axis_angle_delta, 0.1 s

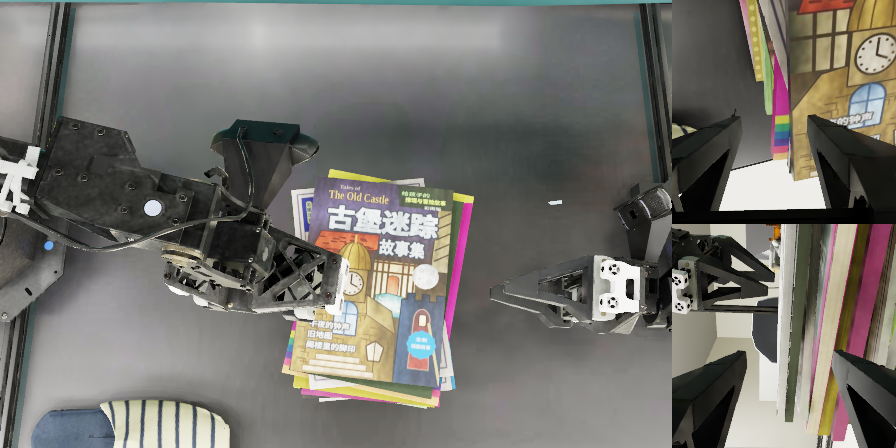R -72 -168 187, 11 99 1, 3 1 -100, 47. L -89 64 218, -8 -18 -98, -13 -97 19, 35. Camera -169 0 809, 25 2 -97, 2 -100 -2

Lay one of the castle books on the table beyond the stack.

right position: 0.0 0.2 -0.2; rotation: 0.14 0.70 0.70 0.7; gripper: 4.7
left position: 1.9 -0.9 0.9; rotation: 0.31 -0.70 0.64 2.4; gripper: 3.6
